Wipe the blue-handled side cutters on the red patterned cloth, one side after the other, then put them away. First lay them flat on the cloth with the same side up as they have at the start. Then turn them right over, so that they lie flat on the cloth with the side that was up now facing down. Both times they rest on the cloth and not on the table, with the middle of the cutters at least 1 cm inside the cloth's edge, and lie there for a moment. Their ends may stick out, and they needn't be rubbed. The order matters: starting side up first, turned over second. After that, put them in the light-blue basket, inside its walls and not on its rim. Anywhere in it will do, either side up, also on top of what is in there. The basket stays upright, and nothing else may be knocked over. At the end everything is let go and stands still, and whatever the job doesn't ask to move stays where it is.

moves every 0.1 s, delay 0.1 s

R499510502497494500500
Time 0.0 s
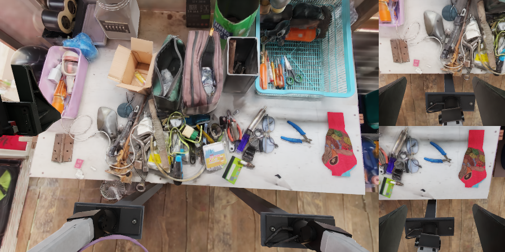C580 R599586267504588546600498495087 L427585274501587549600501496087

R498519504495487500500
R496536507490477500500
R495547511489468500500
R494559514488463498500
R492565515488460497500
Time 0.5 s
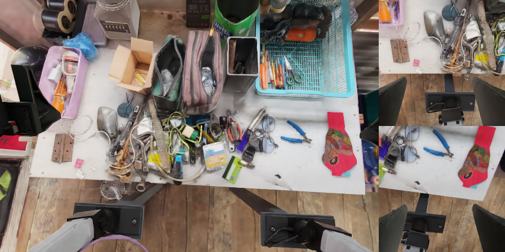C580 R598599268495594535599499516087 L427585274501587549600501496087

R492569515488459496500
R491570515488459495500
R492570514489459494500
R493570513489459492500
R496570511490459490500
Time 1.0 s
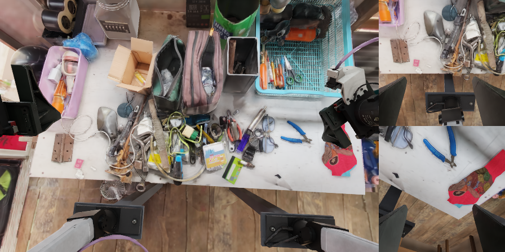C580 R596629274488599512579502561087 L427585274501587549600501496087

R498571509491459488500
R501563505493465489500
R502555502494470490500
R503540500496480493500
R502531500497488496500
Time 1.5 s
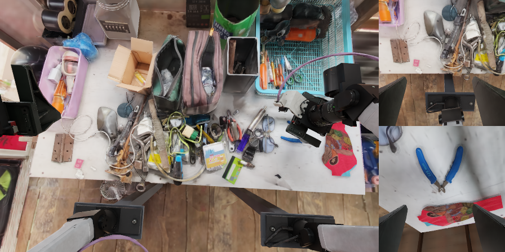C580 R595656277497600499546502589087 L427585274501587549600501496087

R501517500499493498500
R500509500500496499500
R499504500500497499500
R499502501
R499502501
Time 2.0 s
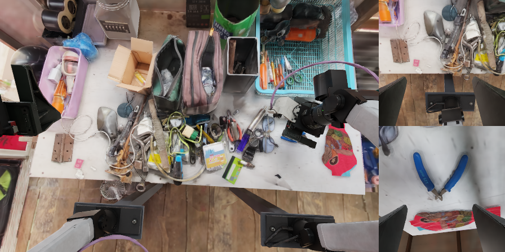C580 R595661277500600497540503592087 L427585274501587549600501496087

R498502501
R498502500
R499502499
hold
hold
hold
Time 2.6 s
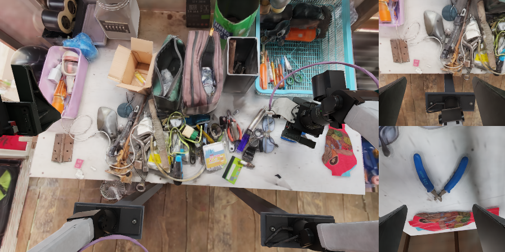C580 R595662277500600497539502592087 L427585274501587549600501496087

R501508499
R502516498500501500500
R502526496499502500500
R503532494498503500500
R503530494498502500500
R503525495498502500500
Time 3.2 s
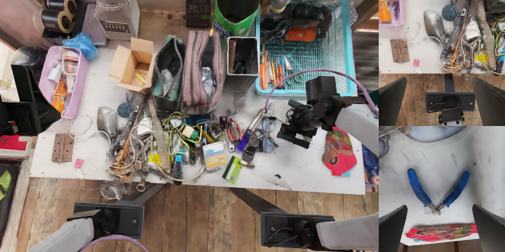C580 R595671277500600499539501592087 L427585274501587549600501496087

R503516497
R503510498
R503505498
R502504497
R501504497
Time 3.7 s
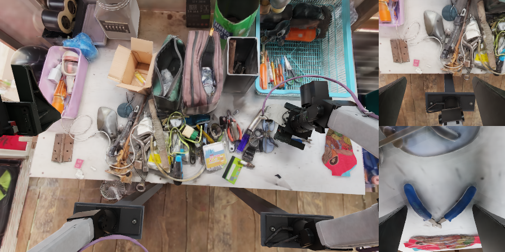C580 R595676277501600498539501592087 L427585274501587549600501496087

R501504497
R502504496
R501504496
R501504497
R501504497
R501503497
R500503497
R501503497
R501503497
R500503497
R501502497499502501460
R501500497499501501460
R500499495498501501460
R498500495498501502460
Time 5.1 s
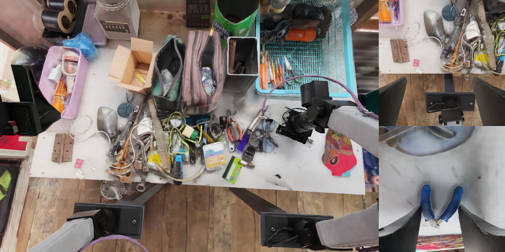C580 R596676277502600499539500592046 L427585274501587549600501496087

R498500496499501502460
R498500497499501502460
R498500496498501502460
R498500495498501502490
R498500497
R498500497
R498500497
R498500498
R498500497
R498500497
R498500497
R498493497
R498487498
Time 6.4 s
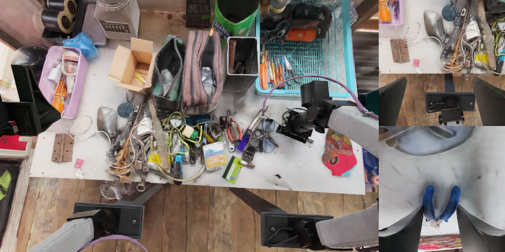C580 R596676277502600499539500592043 L427585274501587549600501496087

R499474500
R501460507504501501490
R513445511508510499490
R525432518513519497490
R542441514514534495490
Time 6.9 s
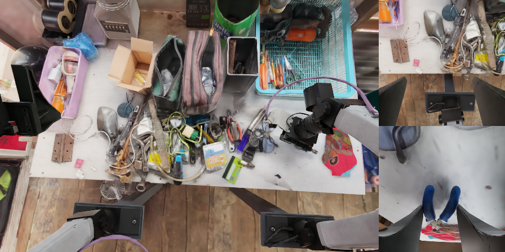C580 R597669268498599485543514589043 L427585274501587549600501496087

R553456504513544494490
R559471494510551494490
R560477489508553494490
R560483490508553493490
R560489492507553493490
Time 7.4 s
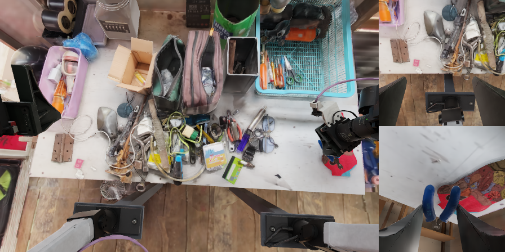C580 R617661261495599491587509548043 L427585274501587549600501496087

R549506497506553493490
R537523501504554493490
R521528505503547494490
R511525506502540495490
R505515505501526496490
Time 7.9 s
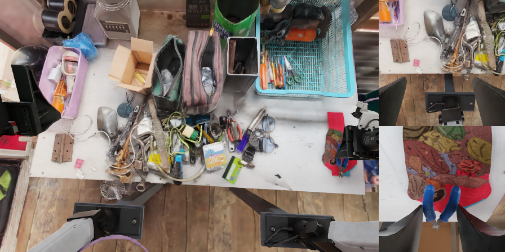C580 R632670256495600496599504484043 L427585274501587549600501496087

R504508505501515496490
R506501506502508496490
R508497507502504496490
R508496506502503496490
R508496506502502496490
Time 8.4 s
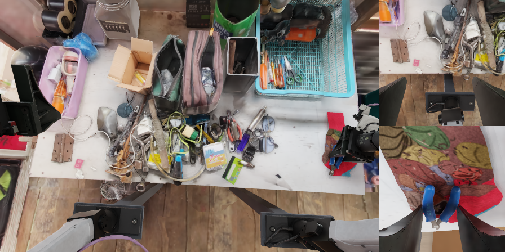C580 R631674256495600496594503467043 L427585274501587549600501496087

R508496506502501496490
R508495506502501496490
R508495506502501496490
R508496505502500496490
R507496505502500497490
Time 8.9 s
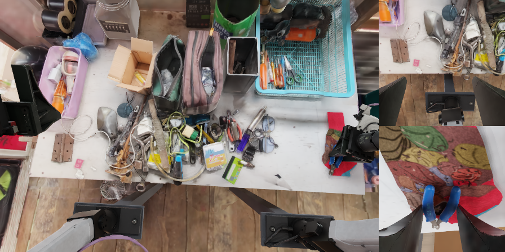C580 R631674256495600496594503466043 L427585274501587549600501496087

R506495504501500497490
R505495504
R505496503
R504496503
R503496503
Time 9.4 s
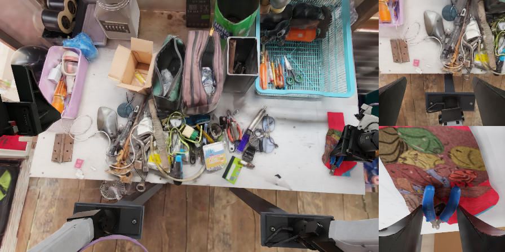C580 R632674256497600496594502466043 L427585274501587549600501496087

R502496503
R501497502
R500498501
R499498501
R499498501
R499498501
R499498501
hold
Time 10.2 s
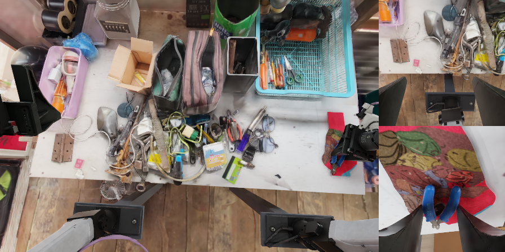C580 R633674257498600497594501466043 L427585274501587548600501496087

hold
hold
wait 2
R500500499500500500515
R500500499500500500515
R500500499500500500513
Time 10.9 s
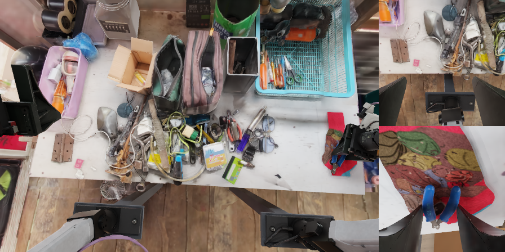C580 R633673257498600497594501465050 L427585274501587548600501496087

hold
R499502499
R499502499
R499501499
R499501499
R499501499
R499502498500503501500
R499503497500507501500
R498504497500510501500
R498505496500512501500
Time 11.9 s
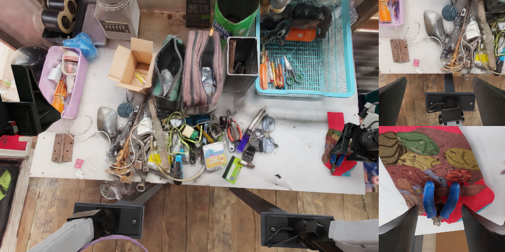C580 R633673258499600498593501463057 L427585274501587548600501496087

R499505496500509501500
R498504495499506501500
R498504495499504501500
R498504495
R498504495
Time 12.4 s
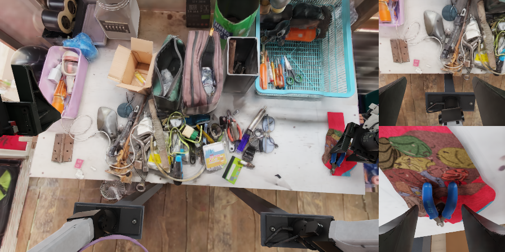C580 R633673258499600498590500456057 L427585274501587548600501496087

R498504495
R498504495
R498503497
R499503498
R499502499
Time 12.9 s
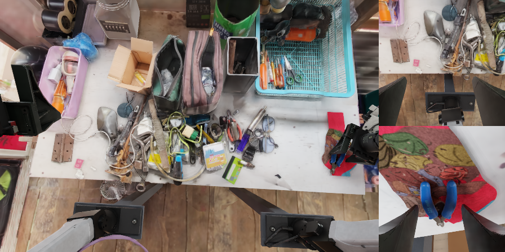C580 R633674257499600498589500454057 L427585274501587548600501496087

R499502499
hold
hold
R500501499500500500460
R500502499499500500460
R499501500499499500460
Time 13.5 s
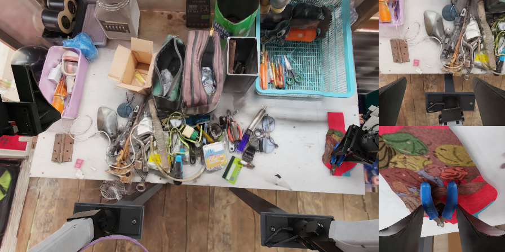C580 R633674257499600498589500454042 L427585274501587548600501496087

R499501500500500500460
R499501500500500501460
hold
R499495500 L514504498500500495500
R500490500 L528508496499500490500
R500478501500502500490 L548513492499500482500
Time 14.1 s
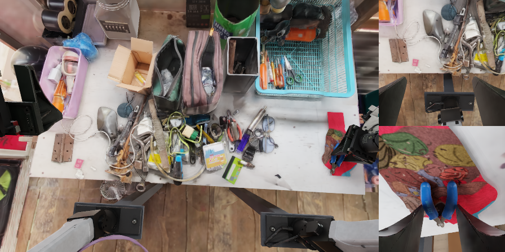C580 R633674256498600498589500454042 L428586274502588547600500496087

R501466503501505499490 L563512488501500475500
R503449511504509497490 L577513484501500470500
R505435518506513494490 L585514481500499468500
R498432523507515493490 L588515480497499467500
R489435524507516494490 L587516478495498466500
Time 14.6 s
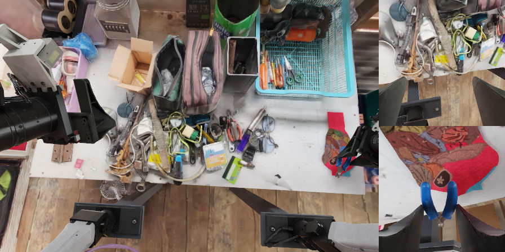C580 R630661254494600492584501446042 L454595272528583548596472492087

R477442525506516495490 L586517477493497466500
R469446527505516496490 L585517475492497467500
R463452529505517496490 L583517475491497467500
R460456530506518496490 L580518475489497468500
R456459529506519496490 L577519475488497470500
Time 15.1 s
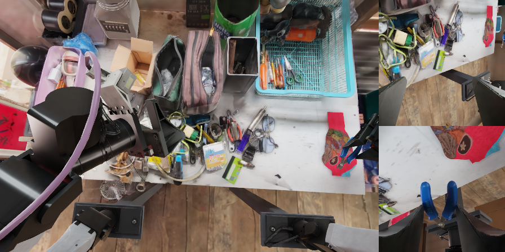C580 R618643260496600493573498432042 L491604267561563547576436489087

R454459529506519496490 L575520476488498471500
R454460529506519497490 L574523480488497472500
R454461528506520497490 L572530483486497475500
R459465525506520498490 L571532489486497477500
R464468522506520498490 L572529495487497477500
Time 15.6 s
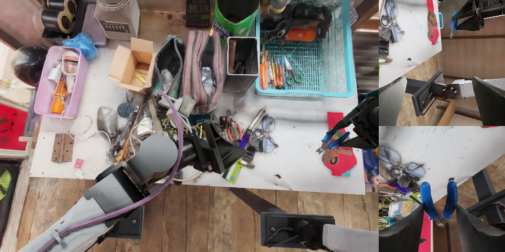C580 R599631269498600493559495419042 L527611259585532541540409489087

R474473518506518498490 L572525504488497477500
R480478514505515499490 L572523510489497478500
R488483510505510499490 L574511521491497480500
R492485508504506499490 L575496528494498481500
R495487506504503500490 L565487528497498486500
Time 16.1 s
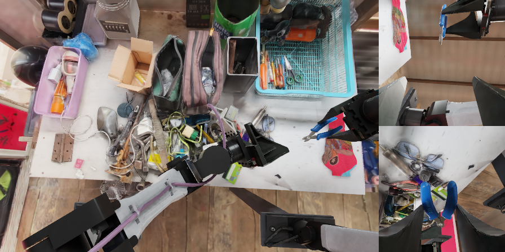C580 R591626273499600494543495410042 L558624261591510539511401500087

R496487506504501500490 L555486525499498491500
R496488505504500500490 L541486517500499495500
R496488505504499500490 L532488513501499496500
R496491504504499500490 L519491507
R497493502 L511493503
